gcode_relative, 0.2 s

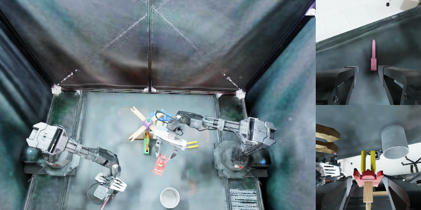R -40 -76 231, -63 26 -73, -39 -92 0, 43. L -193 184 58, -58 22 -79, 38 92 -3, 31. Camera -253 -18 1228, 43 -3 -90, 1 -100 3

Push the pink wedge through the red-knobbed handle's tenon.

T1 G91 G1 X0.0 Y0.0 Z0.0 A0.0 B0.0 C0.0 S0.0
T2 G91 G1 X-1.6 Y1.9 Z-4.7 A-0.2 B0.0 C-0.5 S31.2
